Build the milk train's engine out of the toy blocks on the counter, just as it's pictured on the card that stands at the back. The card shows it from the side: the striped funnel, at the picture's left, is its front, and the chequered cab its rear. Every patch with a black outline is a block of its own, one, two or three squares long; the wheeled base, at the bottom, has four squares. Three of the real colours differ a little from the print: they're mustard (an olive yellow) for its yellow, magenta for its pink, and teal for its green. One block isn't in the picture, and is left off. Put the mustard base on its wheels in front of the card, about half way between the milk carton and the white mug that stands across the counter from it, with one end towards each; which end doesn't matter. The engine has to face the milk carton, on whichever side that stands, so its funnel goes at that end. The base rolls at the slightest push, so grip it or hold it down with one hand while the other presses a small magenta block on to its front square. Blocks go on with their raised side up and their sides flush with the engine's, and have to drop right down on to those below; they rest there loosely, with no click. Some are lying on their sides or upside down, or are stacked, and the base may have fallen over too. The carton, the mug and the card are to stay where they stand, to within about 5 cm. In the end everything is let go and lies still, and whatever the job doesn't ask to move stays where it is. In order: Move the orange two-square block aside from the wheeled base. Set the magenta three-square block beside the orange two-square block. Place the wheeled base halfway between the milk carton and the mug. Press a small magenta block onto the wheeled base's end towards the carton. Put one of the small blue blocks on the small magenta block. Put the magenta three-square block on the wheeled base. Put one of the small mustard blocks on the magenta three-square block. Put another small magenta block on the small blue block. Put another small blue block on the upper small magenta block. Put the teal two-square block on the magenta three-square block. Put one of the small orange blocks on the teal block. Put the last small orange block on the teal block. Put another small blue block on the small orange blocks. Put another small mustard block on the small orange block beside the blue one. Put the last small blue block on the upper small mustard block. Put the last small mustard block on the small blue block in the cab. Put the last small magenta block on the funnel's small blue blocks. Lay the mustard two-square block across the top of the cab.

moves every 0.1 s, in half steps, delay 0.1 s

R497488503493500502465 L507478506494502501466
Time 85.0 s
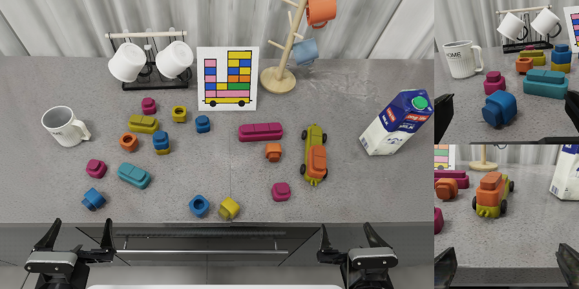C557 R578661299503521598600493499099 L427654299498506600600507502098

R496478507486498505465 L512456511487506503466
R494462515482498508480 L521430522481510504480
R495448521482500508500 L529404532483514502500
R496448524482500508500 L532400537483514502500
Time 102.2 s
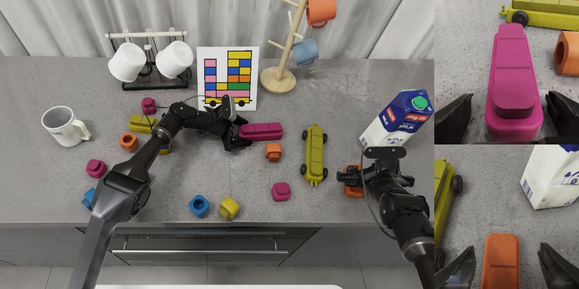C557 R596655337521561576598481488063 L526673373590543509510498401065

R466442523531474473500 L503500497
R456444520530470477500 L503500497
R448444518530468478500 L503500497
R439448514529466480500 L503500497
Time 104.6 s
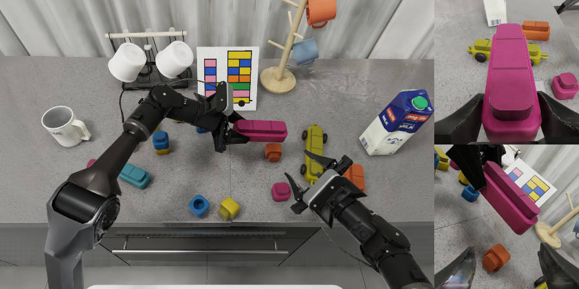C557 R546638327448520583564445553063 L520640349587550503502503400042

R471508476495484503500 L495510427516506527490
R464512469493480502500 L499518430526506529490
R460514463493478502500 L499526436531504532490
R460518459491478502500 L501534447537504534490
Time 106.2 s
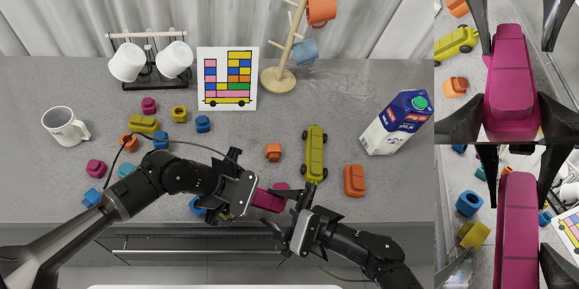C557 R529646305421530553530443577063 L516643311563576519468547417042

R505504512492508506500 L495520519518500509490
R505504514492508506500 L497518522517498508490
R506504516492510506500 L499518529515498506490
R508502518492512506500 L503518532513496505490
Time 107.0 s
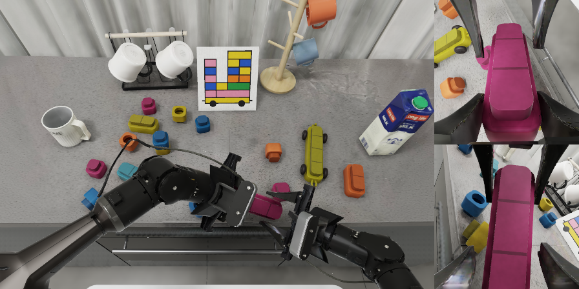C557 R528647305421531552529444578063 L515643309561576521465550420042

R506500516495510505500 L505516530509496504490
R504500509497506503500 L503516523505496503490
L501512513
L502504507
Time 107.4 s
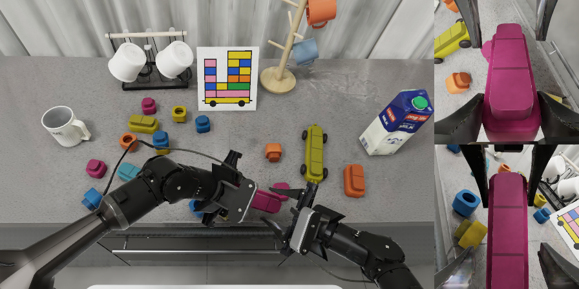C557 R529646307423530556534446577063 L515645312560576525466552422042

hold
hold
hold
hold
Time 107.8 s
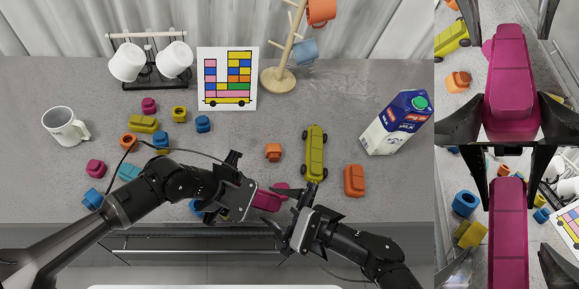C557 R529646306422530556534446577063 L515646312560576525466552422042

hold
R490506508
R480510516498500501500
R470512523498500501500
R467510527498500500500
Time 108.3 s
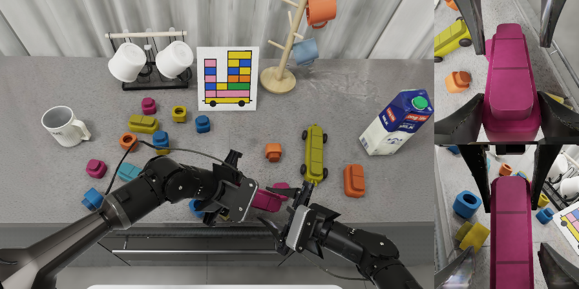C557 R527648308422531555535449579063 L515646312560576525466552421042

R468504523
R468498521
R476490515506498501500
R481486510508496502500
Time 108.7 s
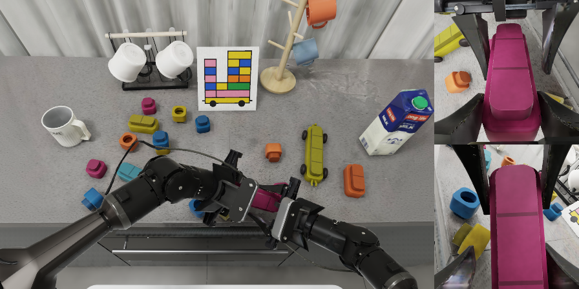C557 R522653312423534554535452580063 L515646312560576525466552421042

R487484503508496502500
R488482499510494500500
R490482500508494500500
R492484498508494500500
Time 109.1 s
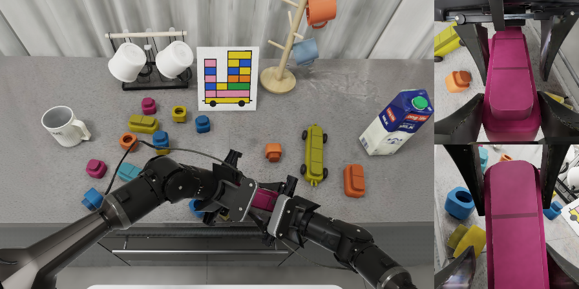C557 R522653313424534555537452580063 L515646313560576525466552422042

R492482498508494500500
R493482496508494500500
R493482496508494500500
R493482496508494500500
R493482496508494500500
R493482496508494500500
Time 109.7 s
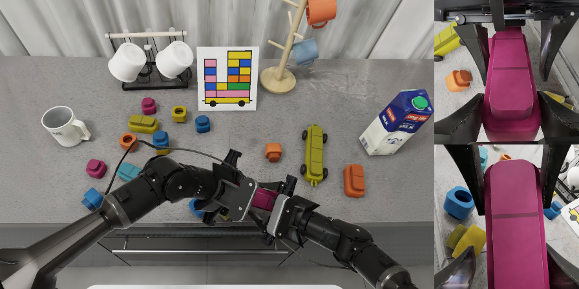C557 R521653313424534556537452580063 L515645313560576525466552422042

R495486497506496499460
R495488495506496501460 L501500496
R497492495504496501460 L501502496
R496494493502496500460
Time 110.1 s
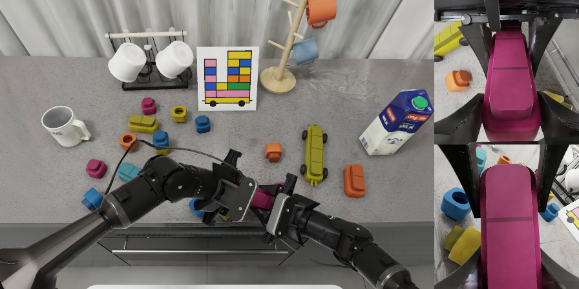C557 R521652314424534556536450579042 L515646313559577525466552422042

R496494493502496500460
R496494493502496500460
R495494495
R495494495
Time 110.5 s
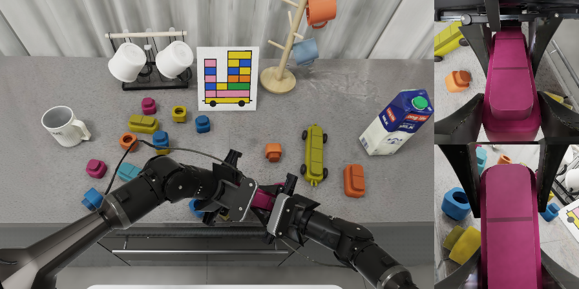C557 R522652314424534556536450579042 L515645313560576525466552421042

R495494497 L500500500502500500524
R495496497 L500500500502502500524
R497496497 L500500500502500500520
R506504508 L496504499
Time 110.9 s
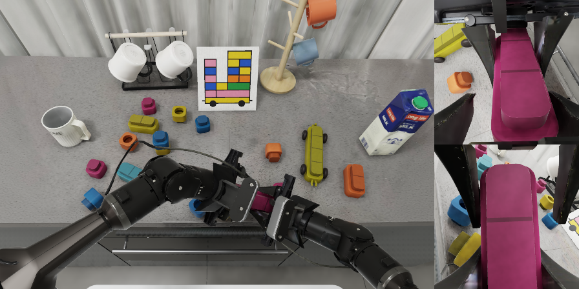C557 R519650311421531552532448579042 L516645313560576525467553422064

R511508513496508499490 L496504499
R512508511496508501490 L496504499
R510508511496508501490 L496504499
R508508508496506499490 L496504499
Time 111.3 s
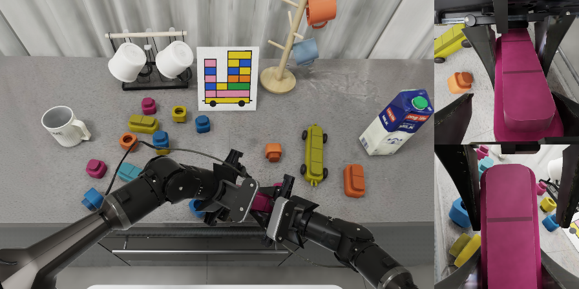C557 R520650312421531553532448579042 L516645313560576525466553422064

R505508505496506499490 L496502499
R503506503 L485484494
R500506500 L472464489
R499504498 L447458497498496501500
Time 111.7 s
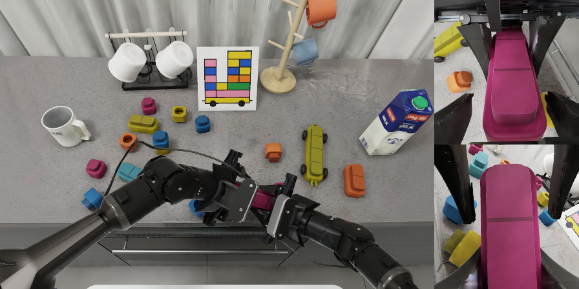C557 R521651313423532555535449578042 L514644311560576525466553422064

R497504495 L428456507495490503500
R499504496 L435466513496488501500
R507500506500504500490 L435484521493484502500
R515498514502508500490 L431500530491478502500
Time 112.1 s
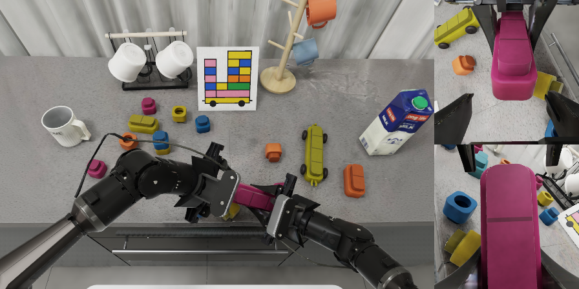C557 R521651313423532555535449579042 L504638313558577528471552420064

R520496519502512500490 L424510535489474503500
R534492531502520499490 L420518534485472503500
R544490538502526499490 L418522532485472503500
R552484541504530499490 L419524528483472502500
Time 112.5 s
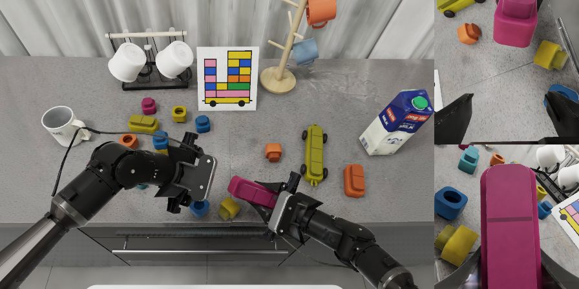C557 R525651317429533562542450576042 L491639320551579534483548414064

R556480542506532499490 L418524523483472502483
R560478541506534499490 L417524519484470500483
R560478539504534499490 L420524516484472500491
R565478536504534499490 L420524509482470498500
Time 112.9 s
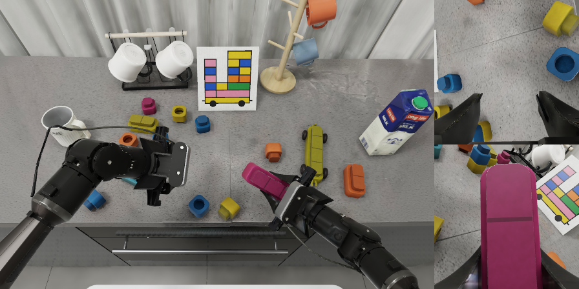C557 R534650323442533574555450566042 L476641325544581538497544410048

R568476535504534499490 L418526507482470498500
R564474532504532499490 L425526502482472498500
R567474529504532499490 L424526498480472497500
R570474527504532499490 L423526494481470495500
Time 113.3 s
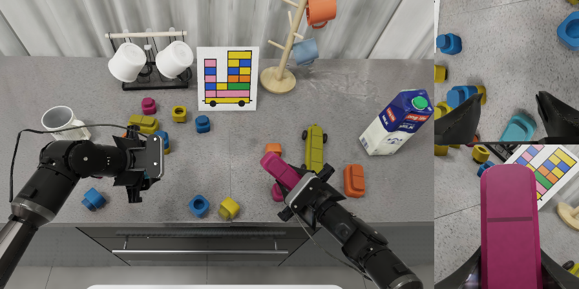C557 R545650328457535583568452555042 L463643327537583541513539409048

R564476524504530499490 L430526491481472495500
R567478522502530499490 L429528487481470493500
R573478522500532498490 L426528482479468493500
R563476520500528498490 L436528482481472493500
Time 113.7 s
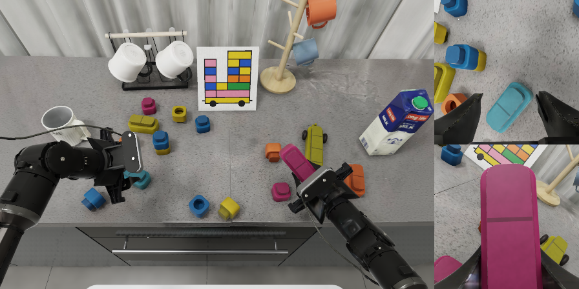C557 R556650332474537589578454542042 L449646326531585543530534411048

R566478518500528498490 L438528477482472491500
R572478516500530500490 L432530473480470491500
R563480513500526498490 L445528474482474489500
R567482512499528498490 L444528470480472489500
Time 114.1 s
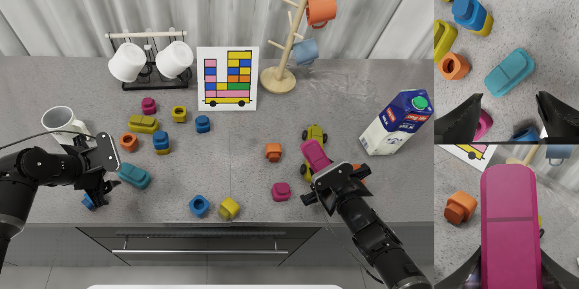C557 R568650334490541591586457529042 L437648324524586544546530416048

R573484512497530497490 L441530465481468487500
R560484508497524497490 L455528466481474487500
R564490507494526499490 L454530462481472485500
R575496506492530500490 L449532457481468483500
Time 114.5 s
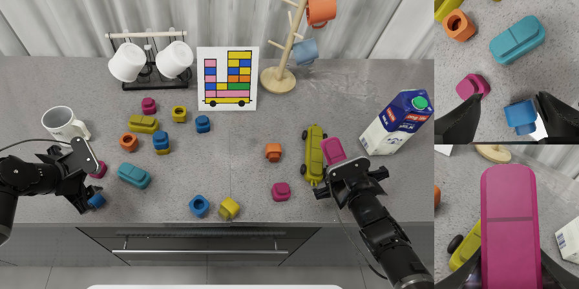C557 R578650334504545589591461516042 L427650320519588544560525424048

R560494506494522499490 L465528465483474484500
R564496501492524500490 L466530461482474481500
R572496499488528499490 L464536454480470479500
R581500495483534502490 L471550458476476473500
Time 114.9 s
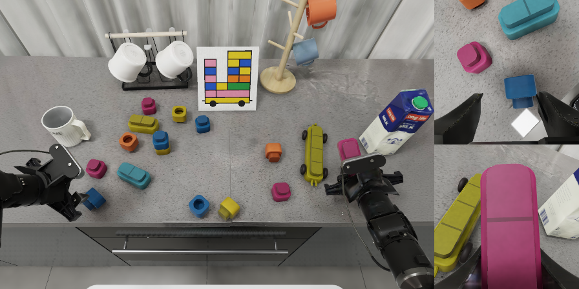C557 R589652333517553583594467501042 L418652314515589544574520435048

R584504492483534504490 L488560466474484471500
R580506491482534508490 L503550480479494474500
R577506490481532510490 L512538486482500479500
R570506490480530514490 L514526491486504482500
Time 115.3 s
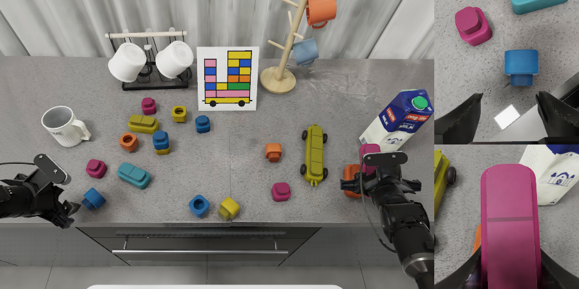C557 R601656330528566570596477483042 L414657311516590540580512441048

R568506490480530516490 L516522492487504485500
R562506492481528518490 L516520492487504485500
R559506494483528520490 L516520492487504485500
R554510497485524521490 L514516493491504487500
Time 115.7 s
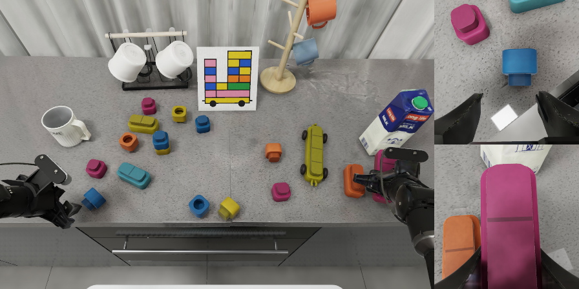C557 R609660329528578555594490467042 L415659310520591537580507440048

R551512500484522523490 L510510494494502492500
R539506499489512512490 L507504498
R527508498493506502490 L505502497
R519510496
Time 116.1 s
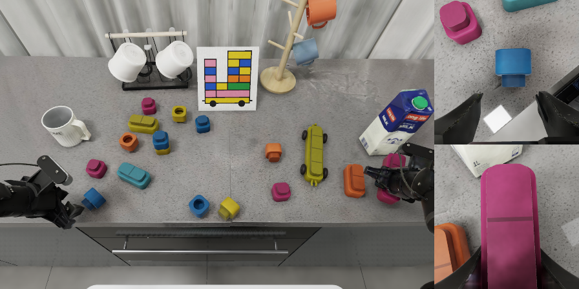C557 R614664329522586547590501456042 L416660310522591535580504440048

R519510496498500493490
R520510495499500494490
R520508495499500494490
R517508496500498492490
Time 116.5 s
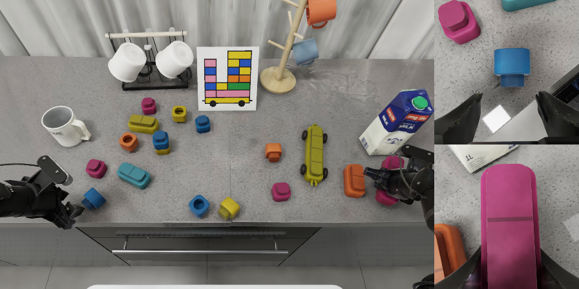C557 R614667329521587545589502455042 L416660310522591535580504440048

R517508496498498491490
R517508496498498491490
R518502494500498492490
R518496494500496490490
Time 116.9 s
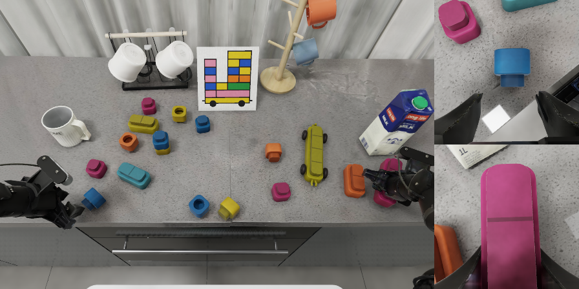C557 R615670329520587544589503454042 L416660310523591535580503440048

R515492496500496490490
R514492495500496490490
R514492495498496489490
R514492495498496489490
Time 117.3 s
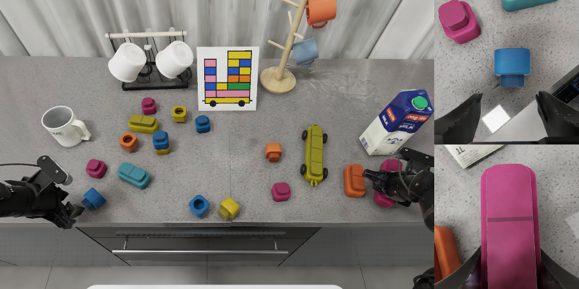C557 R615670329520587545589503454042 L416660310523591535580503440048

R514492495500496492490
R511492497500498492490
R507492498
R502494499
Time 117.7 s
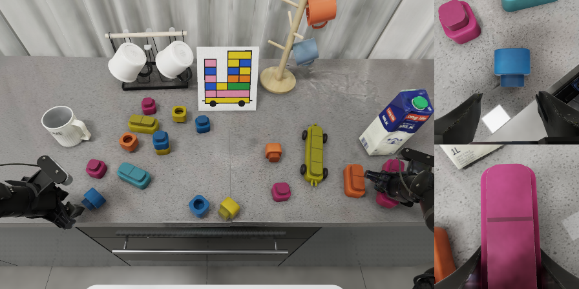C557 R617669329523587544590499455042 L416660310523591535580503440048

R498496500
R498498501
hold
hold
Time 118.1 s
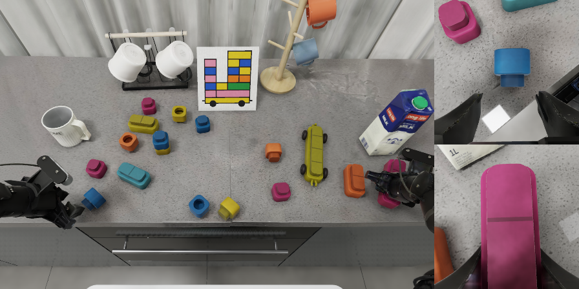C557 R617669328524586544589499455042 L416660310523591535580503440048

R495510497500500502490
R494518492
R494522490499502504490
R496516493
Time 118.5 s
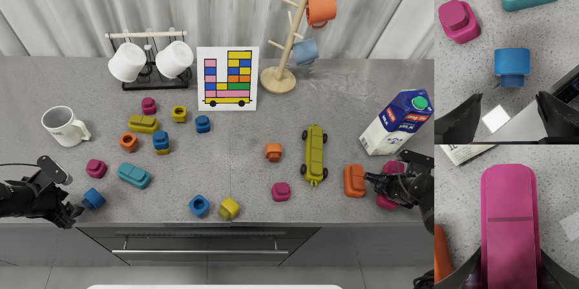C557 R616671327523587544589499455042 L416660310523591535580503440048

R499514498
R500514500
R500516502
R500520502
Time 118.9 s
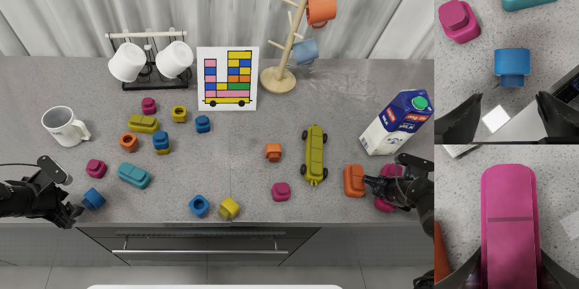C557 R616673327523586544589499455042 L416660310523591535580503440048

R500524500
R500520500
R500516500
R500510500
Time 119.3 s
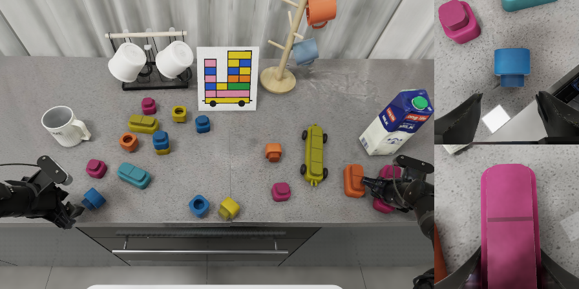C557 R616674327524586545589499455042 L416660310523591535580503440048

R500510500
R500510500
R500510500
R500508500
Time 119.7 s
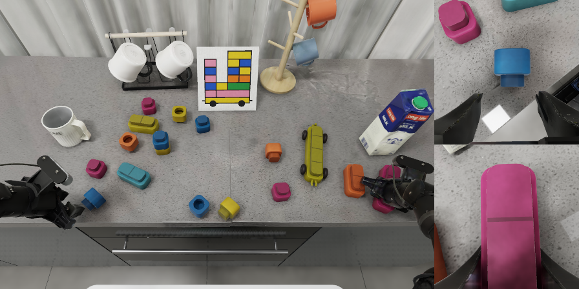C557 R616675327523587544589500455042 L416660310523591535580503440048

R500504500
hold
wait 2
R500502500498500501520
R500502500498500501520
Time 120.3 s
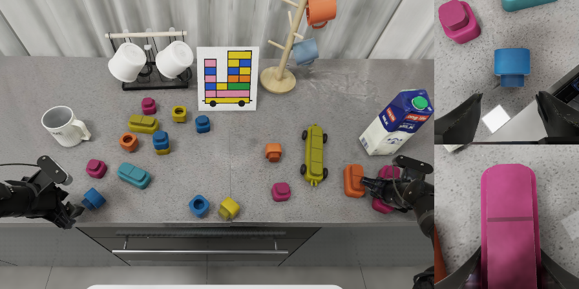C557 R616675327523587544589500454044 L416660310523591535580503440048

R500492500500500500516
R499484496
R498462493
R495440488
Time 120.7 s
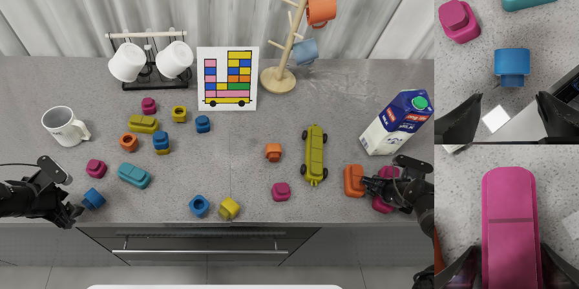C557 R616675327522587543589500454060 L416660310523591535580503440048

R487406501500498498500
R478384513503496495500
R467372527504492493500
R459368531504492491500
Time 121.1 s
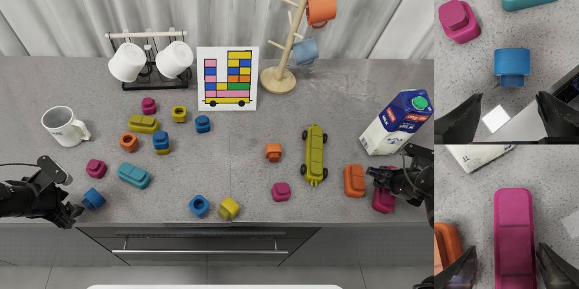C557 R613659330522587545590500456060 L416660310523591535580503440048

R450396535507492487500
R443424540510494486500
R448448535510496486500
R451484533511494488500
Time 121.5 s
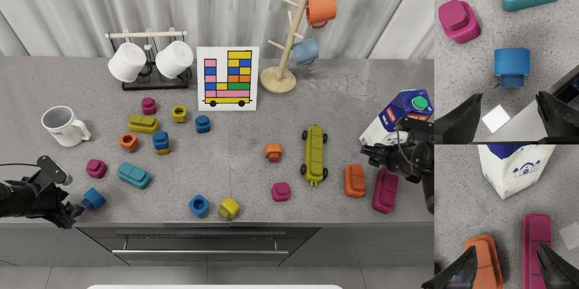C557 R604646337524583549592497460060 L416660310523591535580503440048

R453516532513494489500
R450538535513490489500
R442540535514488491500
R434532533514484493500
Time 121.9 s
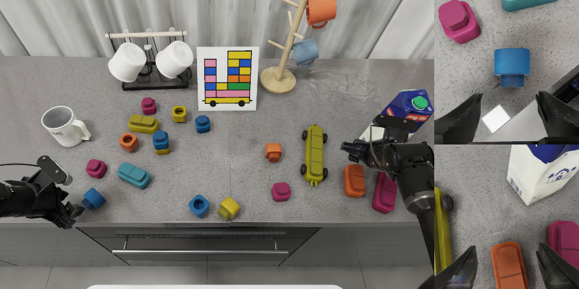C557 R595652342525580554593496464060 L416660310523591535580503440048

R430526532516482494500
R454510522514486493500
R452496521514486495500
R450486521514486495500
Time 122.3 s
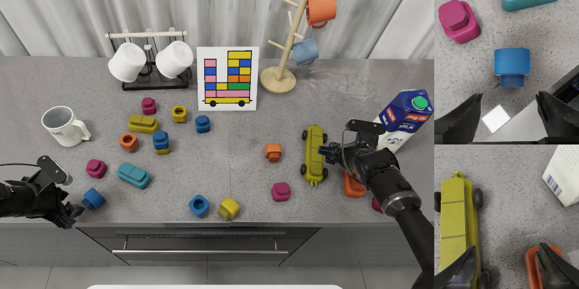C557 R586657346521577561595498470060 L416660310523591535580503440048

R443482521514486495500
R450484519514488495500
R466484512512490495500
R476492513509492496500
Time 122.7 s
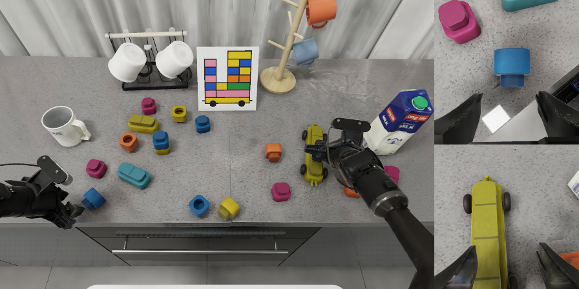C557 R577657349517573566597499476060 L416660310523591535580503440048

R483498512507492496500
R485500511507494496500
R486500509507494496500
R487498509507494496500
